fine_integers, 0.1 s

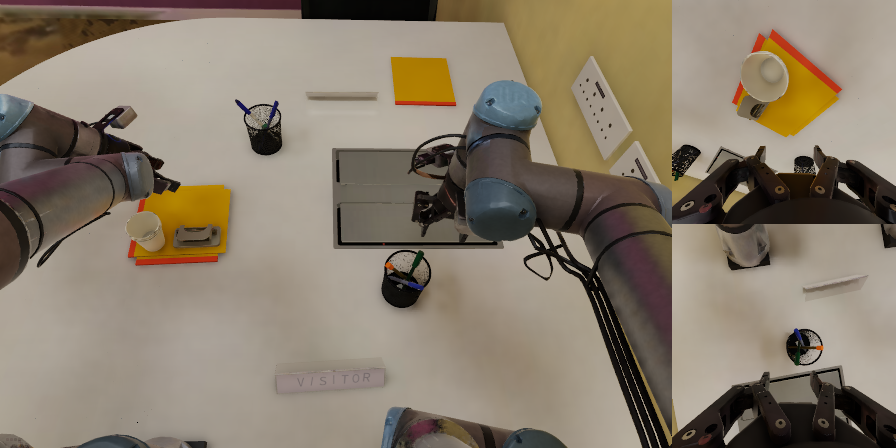R 391 -216 191, 1 3 -100, 18 98 3, 66. L 567 335 135, 29 -52 -80, 80 59 -9, 77. Camera -10 5 857, 53 -3 -85, -2 -100 3
39078,-21619,19074,2782,31210,446,6616,56704,33468,13466,11239,23203,-4873,7747

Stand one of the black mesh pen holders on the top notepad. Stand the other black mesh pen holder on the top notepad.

39064,-21618,19051,2775,31207,442,6594,64060,25857,15347,9715,25756,-3272,7767
